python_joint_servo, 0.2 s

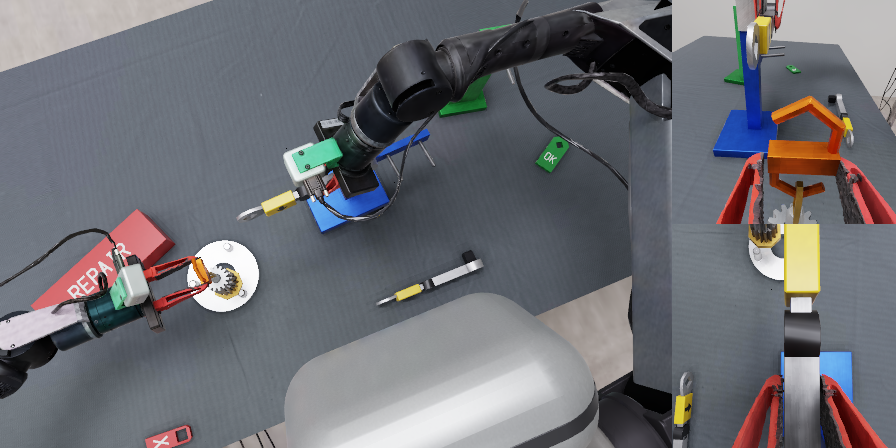R joints 47 149 -65 8 -62 -8, 404 -30 264, 0 48 -88, 100 3 2, 15. L joints -19 112 -67 105 -40 -79, 358 190 230, 2 -98 -19, -100 -3 3, 36. Camera 204 34 919, 21 -9 -97, -39 -92 0
right.servo_j([0.824, 2.600, -1.131, 0.132, -1.079, -0.136])
right.gripper.move(0.015)
left.servo_j([-0.327, 1.957, -1.169, 1.833, -0.700, -1.375])
left.gripper.move(0.036)

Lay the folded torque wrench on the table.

right.servo_j([0.828, 2.595, -1.115, 0.130, -1.072, -0.119])
right.gripper.move(0.000)
left.gripper.move(0.000)
